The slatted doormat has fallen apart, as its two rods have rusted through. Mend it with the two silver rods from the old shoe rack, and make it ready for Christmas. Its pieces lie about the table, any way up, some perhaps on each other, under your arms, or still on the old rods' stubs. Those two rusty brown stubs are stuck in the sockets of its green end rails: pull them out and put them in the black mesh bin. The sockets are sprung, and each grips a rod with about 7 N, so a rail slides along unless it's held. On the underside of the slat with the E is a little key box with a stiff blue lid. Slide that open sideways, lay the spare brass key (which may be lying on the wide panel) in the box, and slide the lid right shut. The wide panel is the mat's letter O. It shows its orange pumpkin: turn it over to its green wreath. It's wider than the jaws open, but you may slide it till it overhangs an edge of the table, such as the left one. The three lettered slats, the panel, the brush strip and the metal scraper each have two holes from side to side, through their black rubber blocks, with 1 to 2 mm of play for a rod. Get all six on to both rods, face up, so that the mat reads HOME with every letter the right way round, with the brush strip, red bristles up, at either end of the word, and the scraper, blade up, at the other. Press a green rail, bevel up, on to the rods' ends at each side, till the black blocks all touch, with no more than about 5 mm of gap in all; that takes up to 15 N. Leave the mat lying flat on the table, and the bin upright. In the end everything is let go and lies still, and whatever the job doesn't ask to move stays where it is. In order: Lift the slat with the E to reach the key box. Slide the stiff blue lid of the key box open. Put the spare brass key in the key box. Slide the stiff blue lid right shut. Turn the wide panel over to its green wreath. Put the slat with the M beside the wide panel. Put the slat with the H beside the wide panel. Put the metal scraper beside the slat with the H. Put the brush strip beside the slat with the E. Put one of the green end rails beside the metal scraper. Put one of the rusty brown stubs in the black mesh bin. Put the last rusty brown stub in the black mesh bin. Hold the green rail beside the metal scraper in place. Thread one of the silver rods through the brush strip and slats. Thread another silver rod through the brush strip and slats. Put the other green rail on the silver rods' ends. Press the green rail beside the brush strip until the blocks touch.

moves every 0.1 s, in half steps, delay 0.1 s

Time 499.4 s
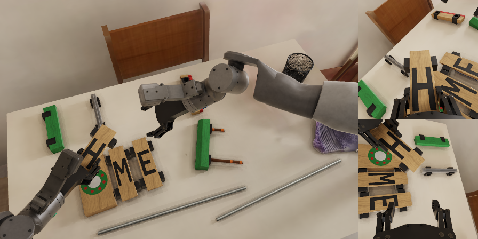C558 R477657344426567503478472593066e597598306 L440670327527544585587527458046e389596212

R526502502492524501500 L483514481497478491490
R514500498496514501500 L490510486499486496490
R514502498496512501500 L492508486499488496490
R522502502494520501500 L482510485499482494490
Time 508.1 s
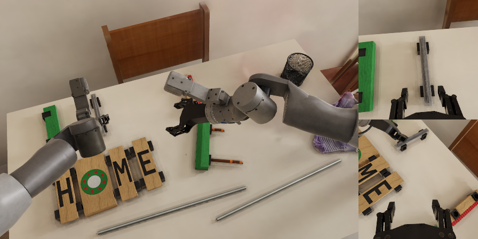C558 R494659349435569531530486594066e611602298 L433684363477573564594501533054e413606257

L505498517
L505494519
L507496517498500498500
L504496513
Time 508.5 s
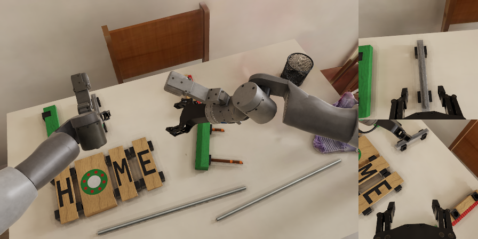C558 R494659349435569531530486594066e611602298 L433684367477574563594501533054e415606259

L503496509
L503496505
L504498503
L504498503
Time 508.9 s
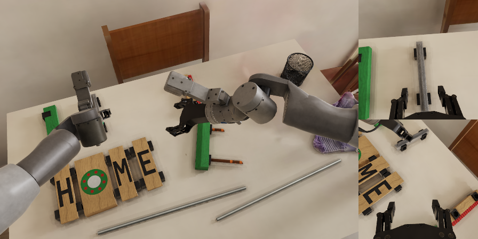C558 R494659349435569531530486594066e611602298 L433684368477575562594501533054e417606260

L504498503
L504498503
hold
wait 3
L496522510500500500486
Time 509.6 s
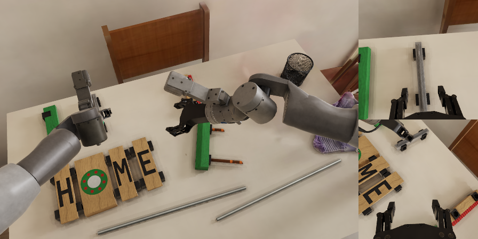C558 R494659349435569531530486594066e611602298 L434684368478575563594501533054e417606260

L493540519500500500486
L490538510500500502491
L490530508
L492528511
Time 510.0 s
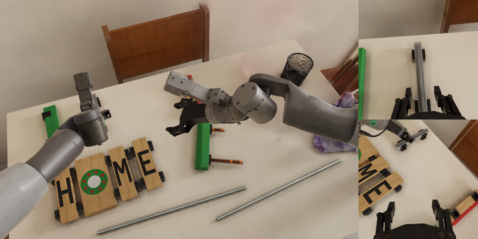C558 R494659349435569531530486594066e611602298 L433689372478575563595500533041e420609262

L494528509
L495524507
L495520505
L495518503
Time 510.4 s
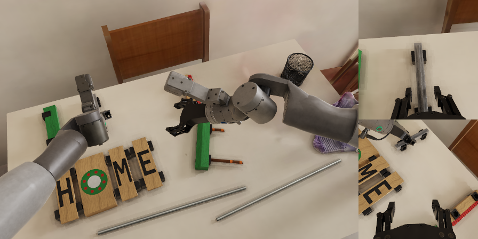C558 R494659349435569531530486594066e611602298 L432693374478574563595500533040e423611263

L495516503
L497516504
L497518504
L498514502
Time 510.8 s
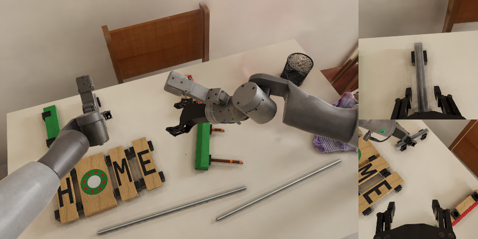C558 R494659349435569531530486594066e611602298 L432696375478574563594500533040e425613264

L496506499
L498502498
hold
hold
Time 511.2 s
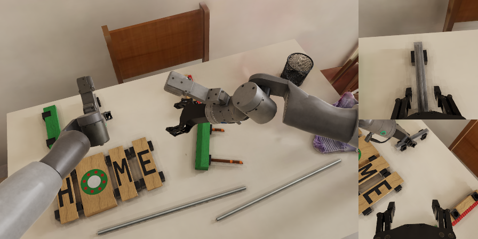C558 R494659349435569531530486594066e611602298 L432697375478575563595500533040e426613265

L496502499
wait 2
L498502498500500500460
L498502500500500500460
L500500500500500500473
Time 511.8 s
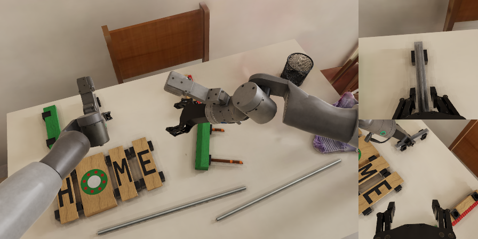C558 R494659349435569531530486594066e611602298 L431697375478574563595501533022e426613264

L500500500500500500484
L500500500500500500484
L500500500500500500484
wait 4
L502476500
L502454500
L491438482
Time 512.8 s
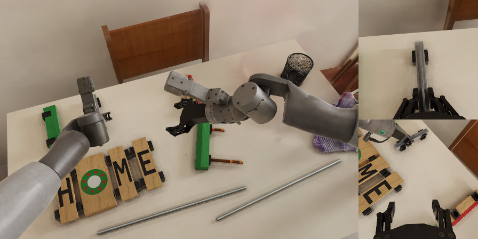C558 R494659349435569531530486594066e611602298 L432696374478575562595501532017e424612263

L481436458
L475460443
L480480440
L479494435
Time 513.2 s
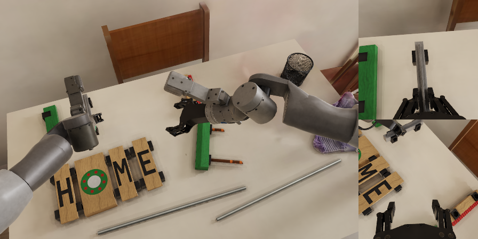C558 R494659349435569531530486594066e611602298 L428687365478575563594501533017e413606257

L477492435
L477492435500498500490
L477492435
L476492437
